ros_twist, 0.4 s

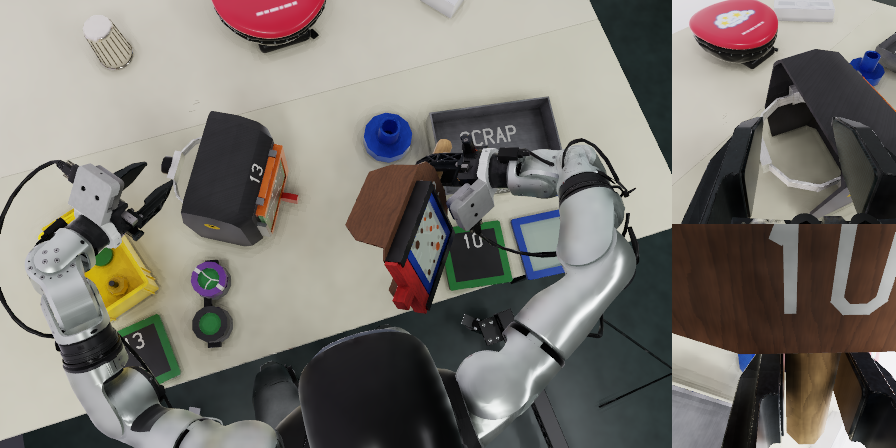R 315 -187 132, 42 74 -53, 52 28 81, 22. L 379 182 223, 59 -72 -37, -77 -64 2, 41. Camera 81 20 955, 23 -7 -97, -28 -96 0

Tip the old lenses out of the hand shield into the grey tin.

right_twist: {linear: {x: 0.036, y: -0.009, z: 0.038}, angular: {x: 0.35, y: -0.11, z: -0.60}}
right_gripper: {position: 0.000}
left_twist: {linear: {x: 0.000, y: 0.000, z: 0.000}, angular: {x: 0.00, y: 0.00, z: 0.00}}
left_gripper: {position: 0.040}
